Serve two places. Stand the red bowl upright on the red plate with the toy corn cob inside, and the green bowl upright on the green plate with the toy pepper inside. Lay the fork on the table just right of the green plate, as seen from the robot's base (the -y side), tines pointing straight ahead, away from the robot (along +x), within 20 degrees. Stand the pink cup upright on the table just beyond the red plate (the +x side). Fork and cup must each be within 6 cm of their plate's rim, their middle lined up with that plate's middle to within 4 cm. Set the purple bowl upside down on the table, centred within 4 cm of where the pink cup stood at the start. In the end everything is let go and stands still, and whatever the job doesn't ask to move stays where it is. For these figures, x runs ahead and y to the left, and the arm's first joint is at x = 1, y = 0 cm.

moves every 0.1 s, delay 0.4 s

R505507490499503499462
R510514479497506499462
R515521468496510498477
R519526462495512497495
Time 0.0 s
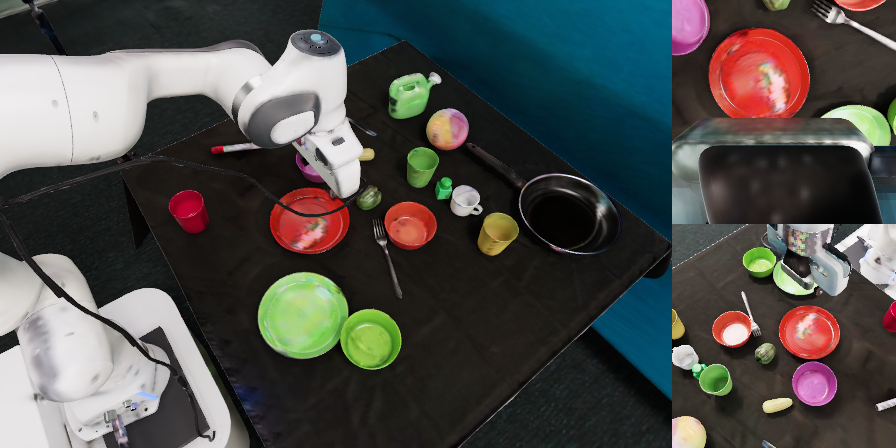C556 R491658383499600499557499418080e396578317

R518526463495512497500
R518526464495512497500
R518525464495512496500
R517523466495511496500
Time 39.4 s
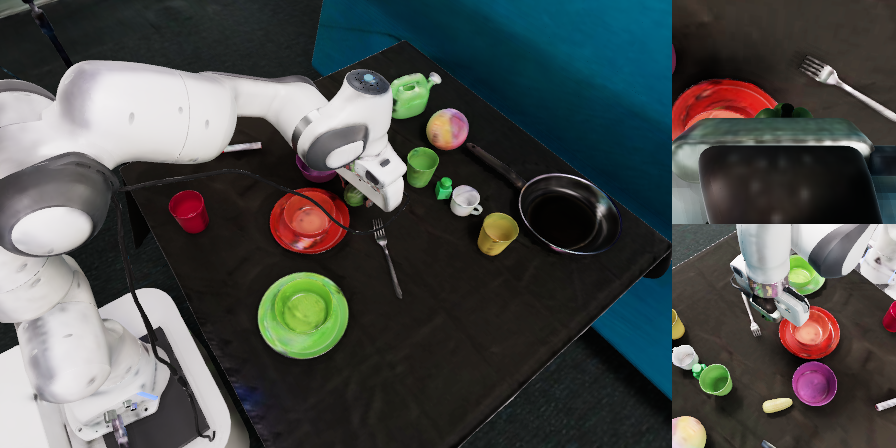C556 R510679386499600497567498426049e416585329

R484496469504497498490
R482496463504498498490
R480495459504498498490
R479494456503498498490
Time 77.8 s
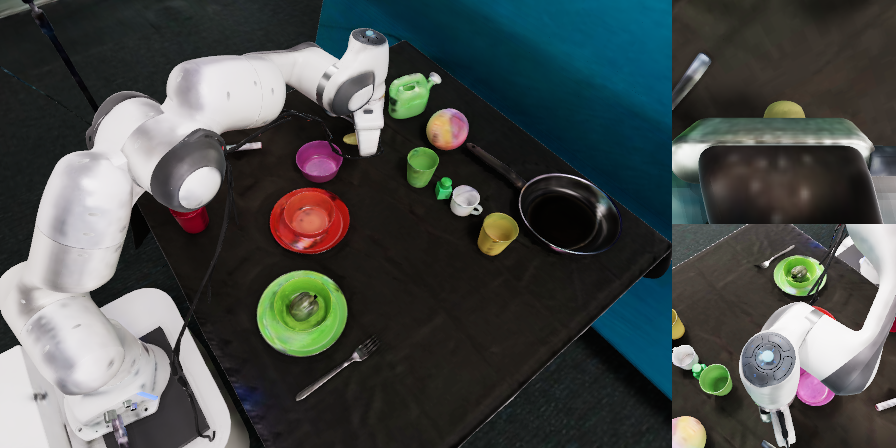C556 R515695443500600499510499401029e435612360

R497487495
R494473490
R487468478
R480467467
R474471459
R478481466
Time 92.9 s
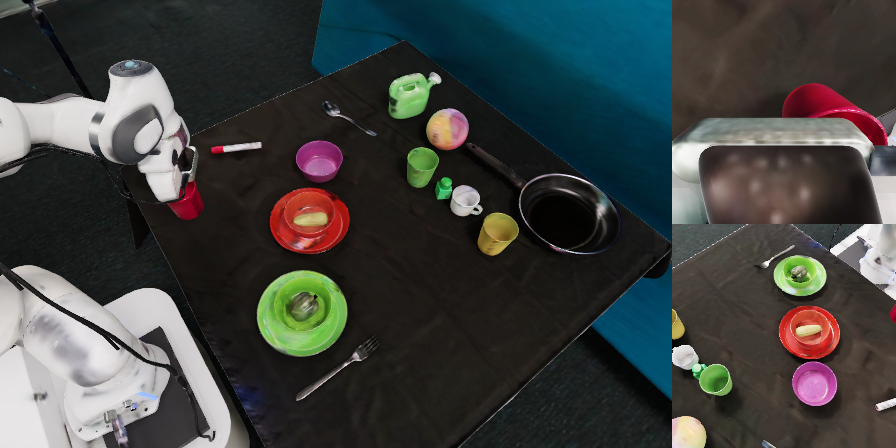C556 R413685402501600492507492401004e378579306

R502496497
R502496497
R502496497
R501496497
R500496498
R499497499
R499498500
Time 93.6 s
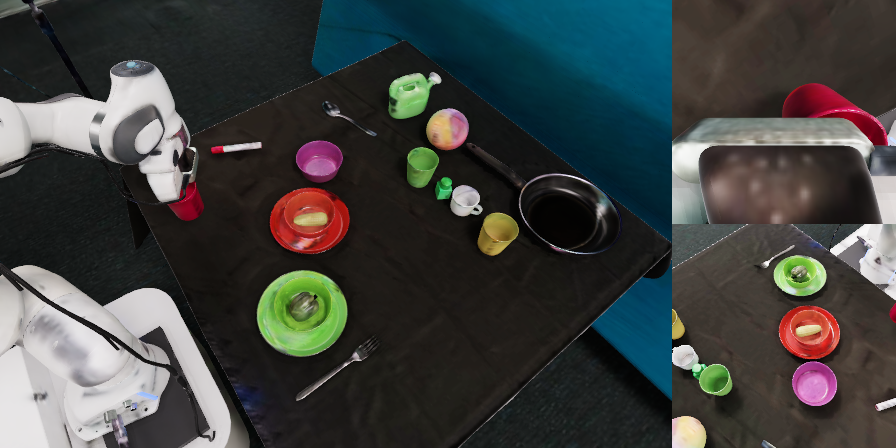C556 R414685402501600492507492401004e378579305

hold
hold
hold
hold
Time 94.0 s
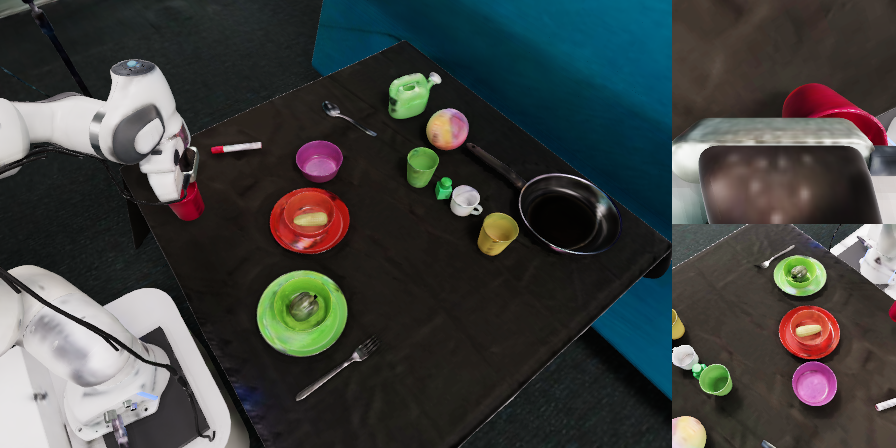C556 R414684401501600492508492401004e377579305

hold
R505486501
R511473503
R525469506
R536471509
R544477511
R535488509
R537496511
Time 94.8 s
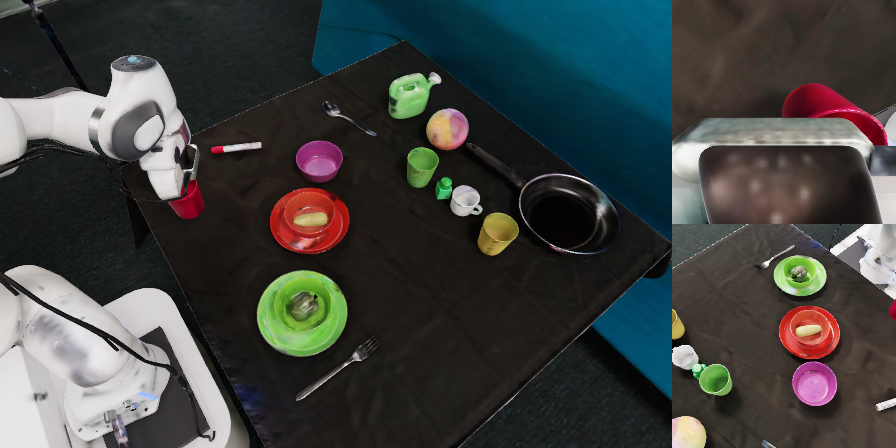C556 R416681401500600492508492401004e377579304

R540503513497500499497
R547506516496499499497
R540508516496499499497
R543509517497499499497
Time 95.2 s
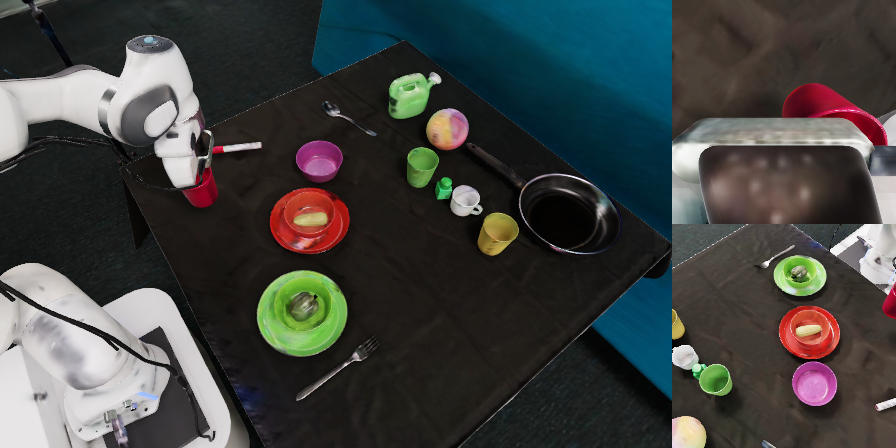C556 R426672402499600495507495400004e377579303

R545510518497499499497
R550509519497499499497
R542509517
R544510518
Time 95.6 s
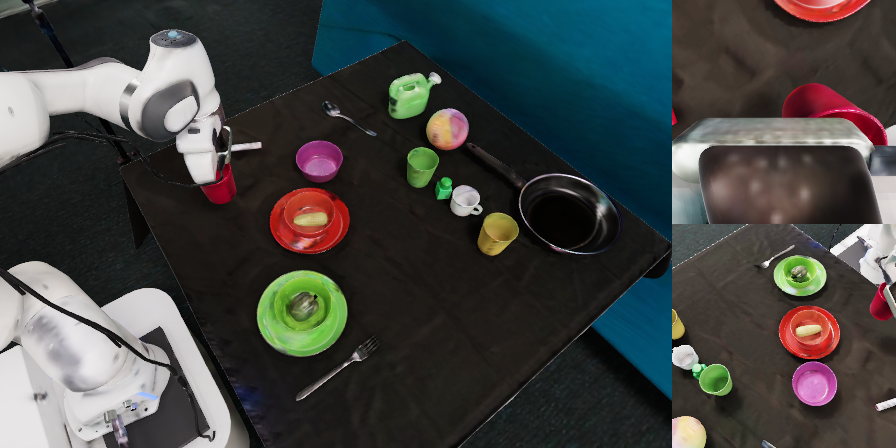C556 R436671403500600494507494400004e380579308

R546511518497499499497
R551510519497499499497
R542510517497499499497
R544511517497499499497
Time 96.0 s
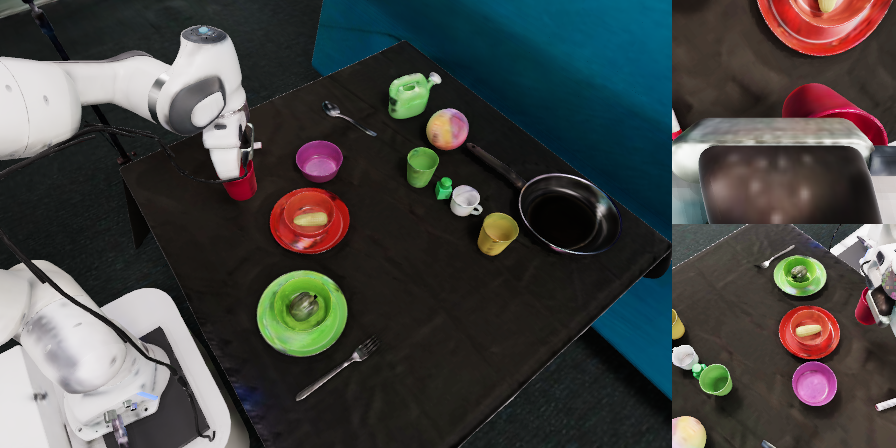C556 R447671405499600494507494400004e386578314

R546512517497499499497
R550512518497499499497
R542512515497499499497
R544513516496500499497
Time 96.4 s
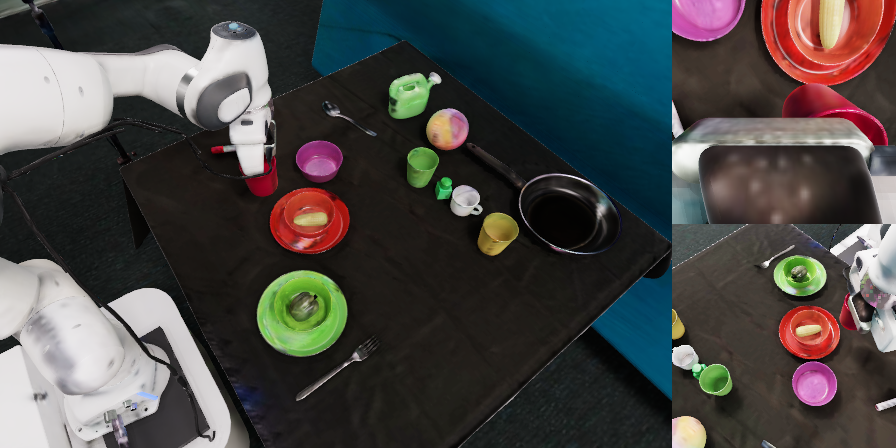C556 R459671408499600495507495400004e393578319

R546513516496499499497
R551512517496499499497
R542513515496499499497
R544514516496499499497
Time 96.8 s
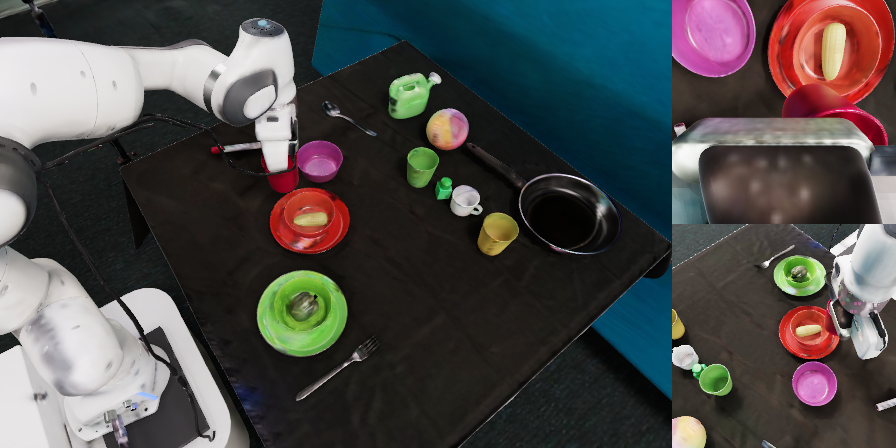C556 R470671410499600495507495400004e399580325

R546516517496499499497
R551516518496499499497
R543516515496499499497
R544522515496499499497
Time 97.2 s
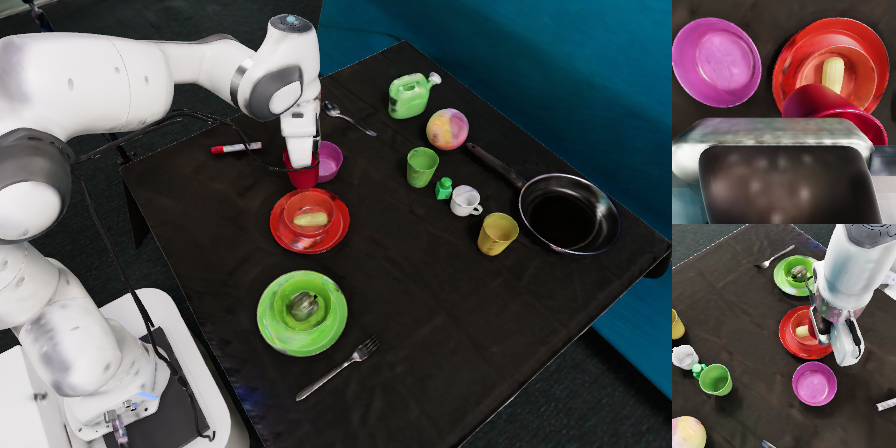C556 R482671412500600495507495400004e406582330

R545528516496499499497
R548531516496499499497
R539529514496500499497
R535538513496500499497
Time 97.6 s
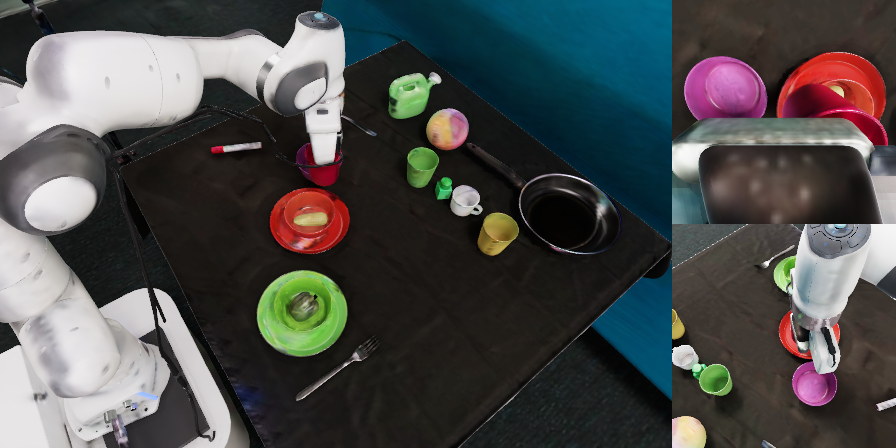C556 R494671415500600495507495400004e414586335

R529545512496499499497
R526548512496499499497
R522543511497499498497
R518541511498499498497
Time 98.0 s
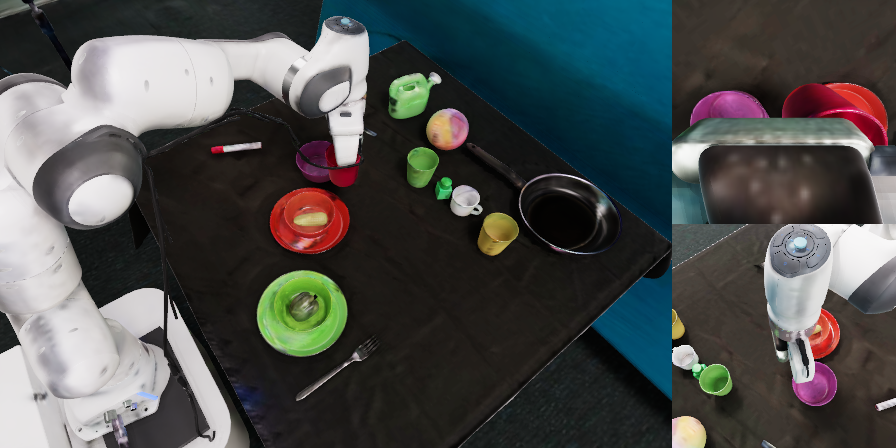C556 R504675417500600495507495400004e420590340

R514538509498499497497
R511535508498499497497
R509532507498499497497
R508530507498499497497
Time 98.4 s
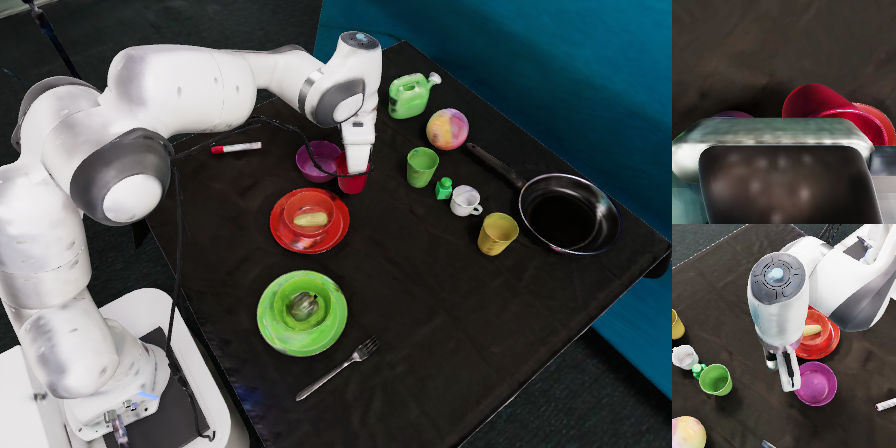C556 R509684418498600494506494400004e426594344

R508529506498499497497
R507528506498499497497
R507528505498499497497
R506529505498499497497
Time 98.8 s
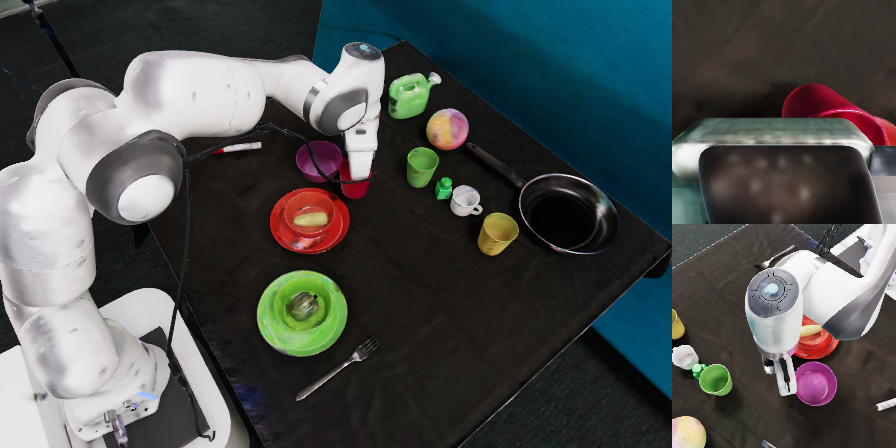C556 R510689418498600494507494400004e428596345

R506528505498499497497
R505526505498499497497
R505523504498499497497
R504520504498499497497
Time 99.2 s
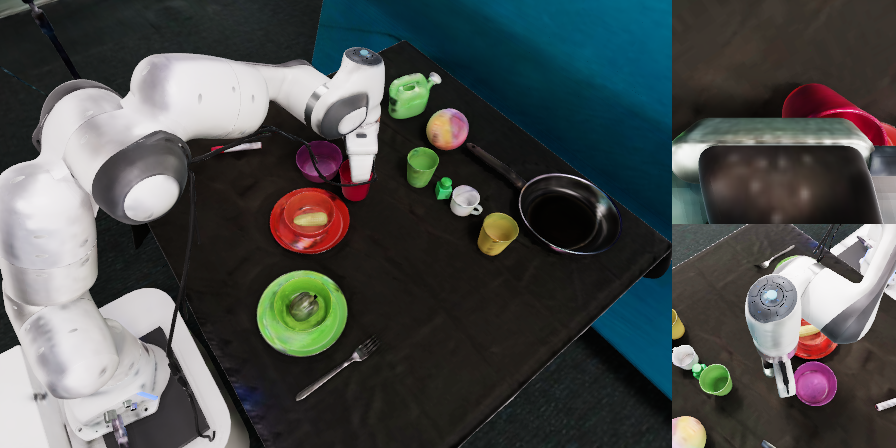C556 R510692419498600494507494400004e429597346

R504519504498499497497
R504519504498499497497
R504519504498499497497
R504519504498499497497
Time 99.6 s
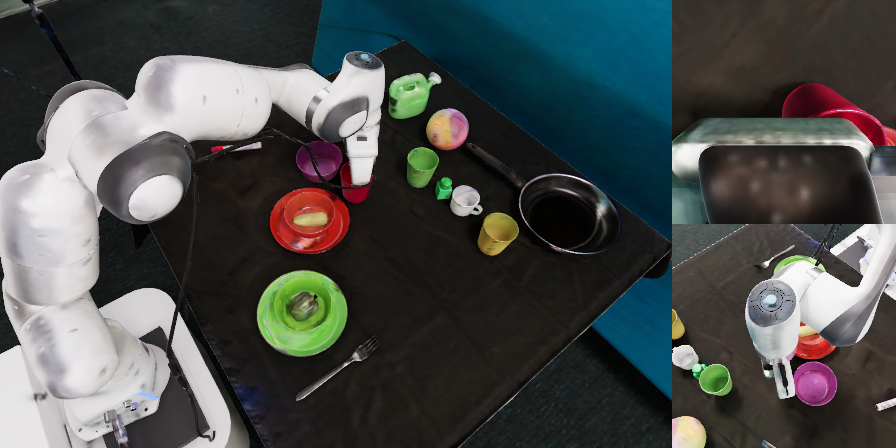C556 R511694419498600494507494400004e429598347

R503518504
R501513504
R500506504
R499500503
R499499502
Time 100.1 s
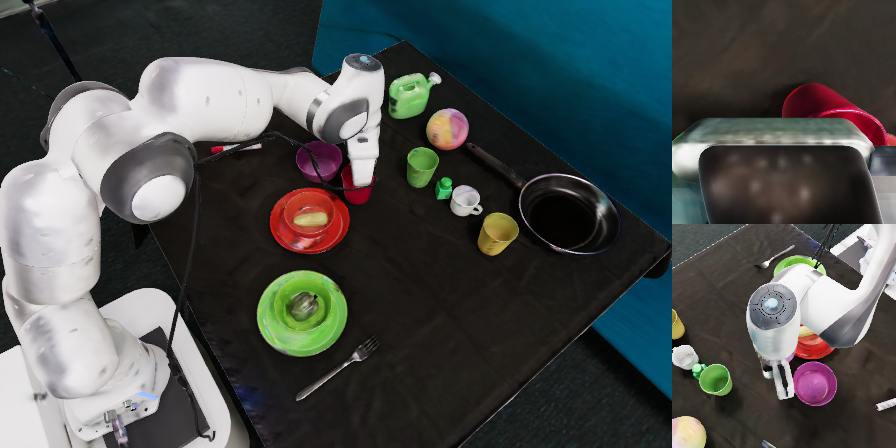C556 R512696419500600493508493401004e430599347

hold
hold
R500499502500501500525
R500499502500501500525
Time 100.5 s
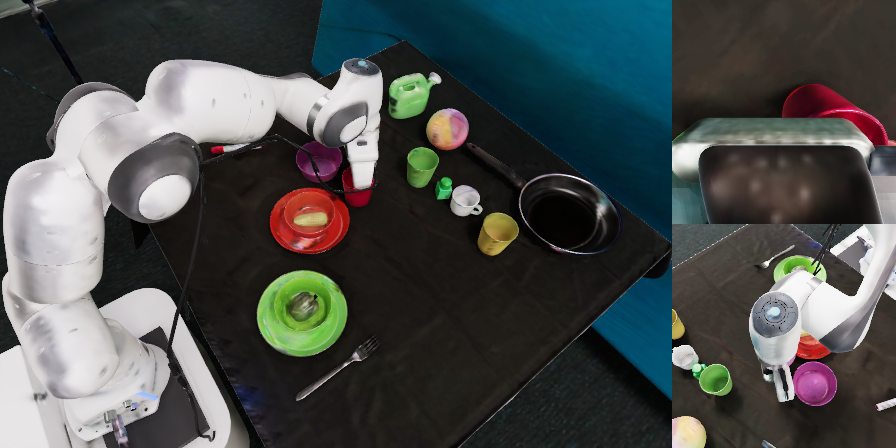C556 R512698419501600492508492401004e431600348

R500499502500501500517
hold
hold
hold
hold
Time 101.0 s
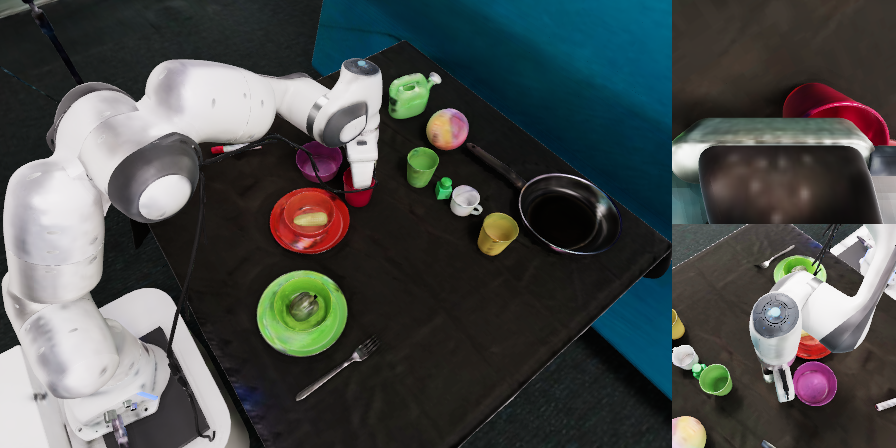C556 R512698419501600492508492401026e431600348

R501484502
R500470503
R498466503499499494514
R495466502498498487514
R488472505497497481507
R482480508497496478500
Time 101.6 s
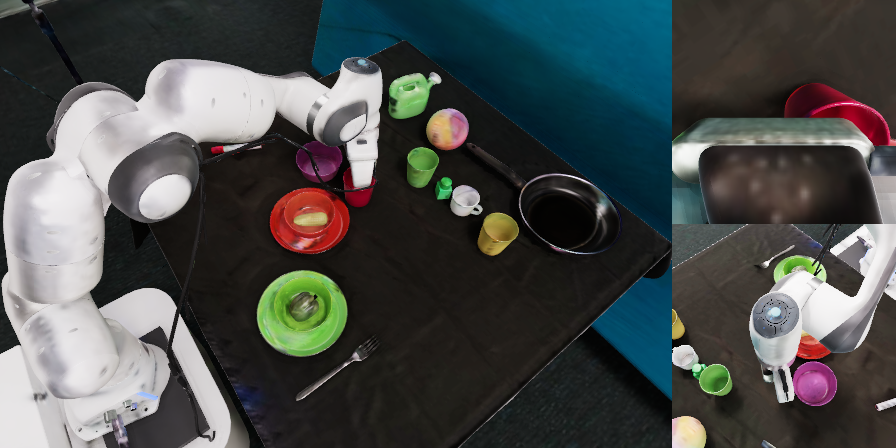C556 R513697421502600493507493401027e430599348

R474489513497496477500
R469495515498496477500
R467500519498496478500
R466502522498496479500
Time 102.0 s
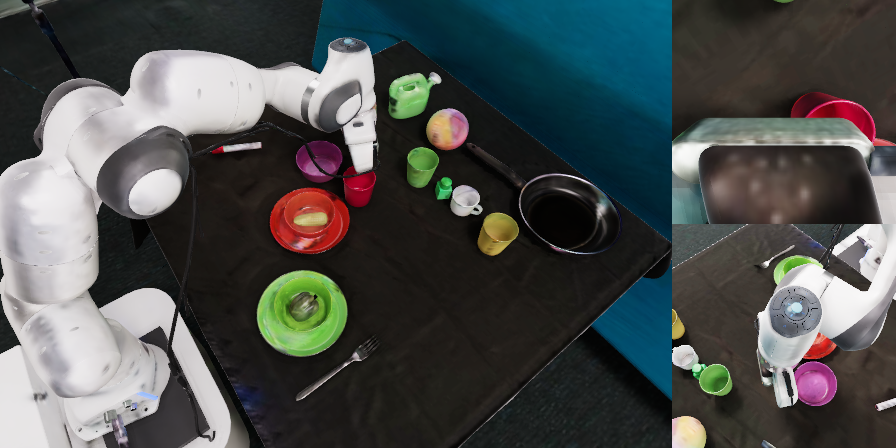C556 R514688425520598490508488401041e426597349

R472502516499497484500
R473503517499497484500
R477504517499497483500
R483505513499498486500
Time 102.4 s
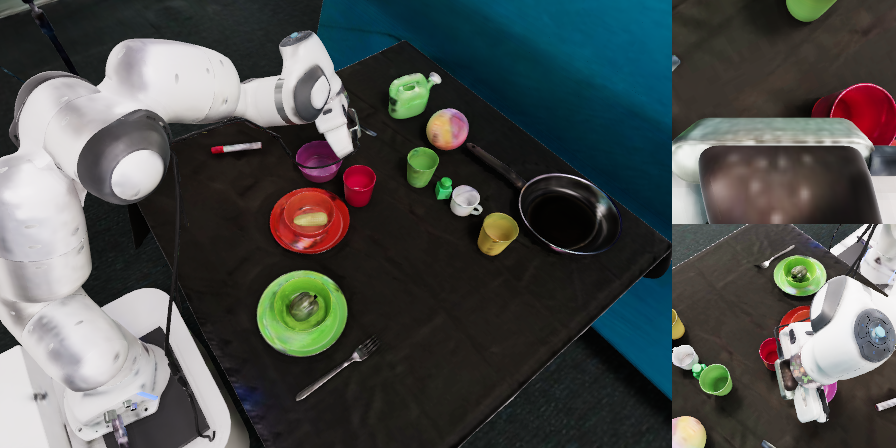C556 R506688435544589488509483402041e420596352

R484507512499498487500
R487507510498498488500
R490506508498499489500
R492504506497499490500
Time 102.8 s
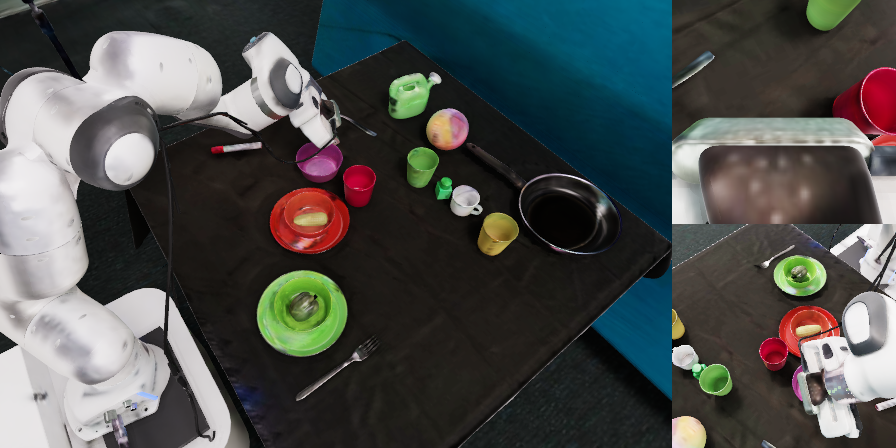C556 R499689442559580489509481402041e416596355

R495502503497500493500
R497500502497501493500
R499500502498501494500
R499500502498501493500
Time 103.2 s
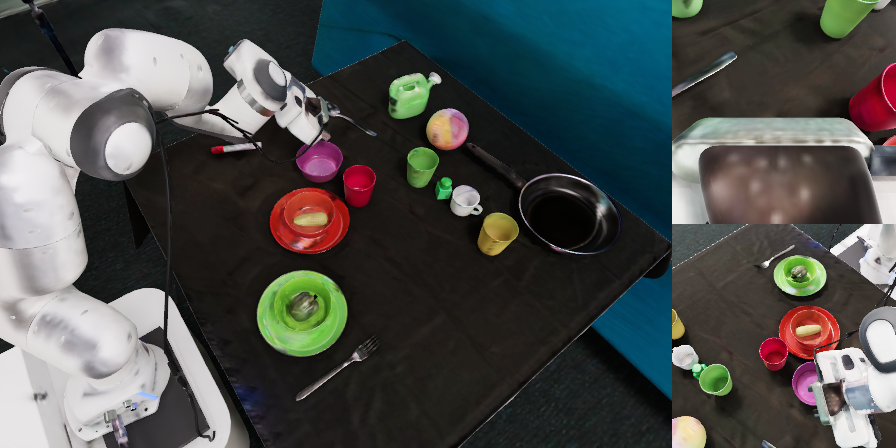C556 R493691448569571492509479403041e413597359

R499501503498501494500
R498501503498501493500
R499501502498501495500
R501500499498501496500
